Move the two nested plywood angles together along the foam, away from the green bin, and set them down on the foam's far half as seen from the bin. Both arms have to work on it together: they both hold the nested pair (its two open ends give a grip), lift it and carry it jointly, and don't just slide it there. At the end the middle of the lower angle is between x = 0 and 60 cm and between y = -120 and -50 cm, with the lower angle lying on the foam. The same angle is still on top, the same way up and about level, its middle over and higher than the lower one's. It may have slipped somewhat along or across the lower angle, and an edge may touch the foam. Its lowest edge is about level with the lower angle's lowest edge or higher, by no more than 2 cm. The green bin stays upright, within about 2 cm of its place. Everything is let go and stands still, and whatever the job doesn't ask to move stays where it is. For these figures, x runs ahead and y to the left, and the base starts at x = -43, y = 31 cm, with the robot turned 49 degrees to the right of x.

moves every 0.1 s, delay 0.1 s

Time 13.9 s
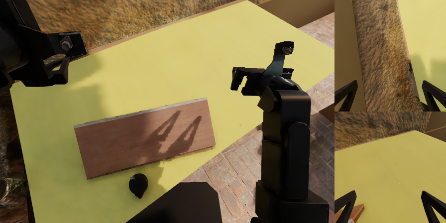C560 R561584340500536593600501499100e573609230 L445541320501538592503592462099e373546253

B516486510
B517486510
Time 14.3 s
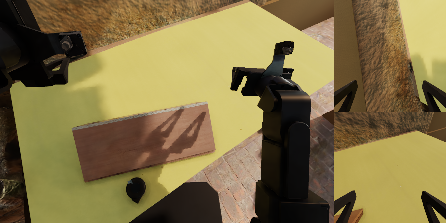C560 R561584340500536593600501499100e573609230 L445541320501538592503592462099e373546253

B517487511
B516487511
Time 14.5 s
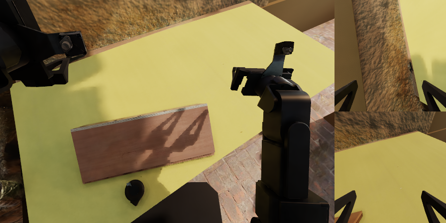C560 R561584340500536593600501499100e573609230 L445541320501538592503592462099e373546253

B516487510
B516487510
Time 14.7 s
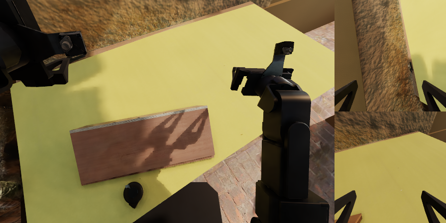C560 R561584340500536593600501499100e573609230 L445541320501538592503592462099e373546253

B516486510
B516486510
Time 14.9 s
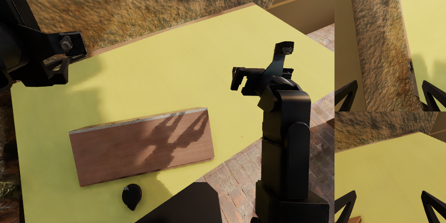C560 R561584340500536593600501499100e573609230 L445541320501538592503592462099e373546253

B516486510
B516486510
